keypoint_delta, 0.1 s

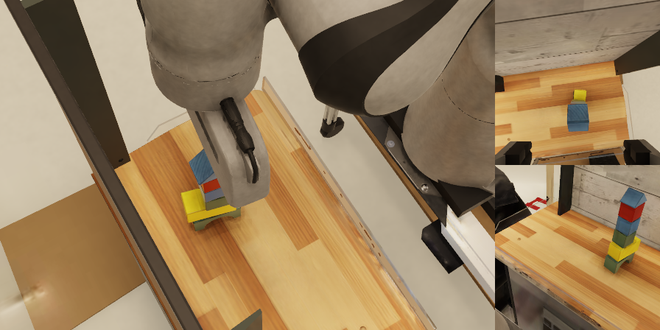R -37 614 309, -4 100 -2, -39 0 92, 70. Camera 851, 0 91 41, 100 0 0

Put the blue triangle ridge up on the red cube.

R501496501504500493498500508
